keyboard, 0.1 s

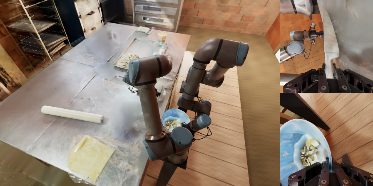R 349 1061 565, -17 95 25, 54 31 -78, 6. L 153 894 817, 89 34 -31, -22 90 37, 25. Camera 949, 0 73 68, 100 0 0

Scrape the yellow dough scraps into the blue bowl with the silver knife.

R> x6 L> d13 s5 x25
